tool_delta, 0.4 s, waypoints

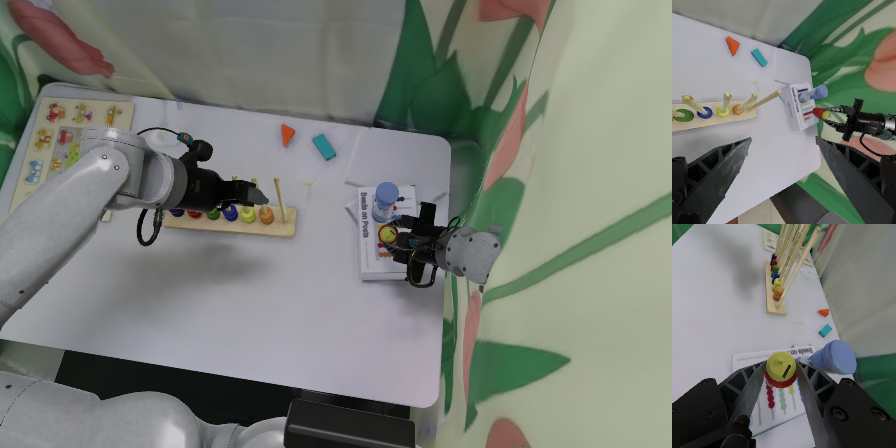R 99 943 294, -59 70 40, 20 -35 91, 31. L -150 825 310, 56 82 13, 82 -54 -20, 76. Camera 1092, 0 95 32, 100 0 0

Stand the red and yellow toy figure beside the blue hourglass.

R481507494511502521469 L499500500500500502501
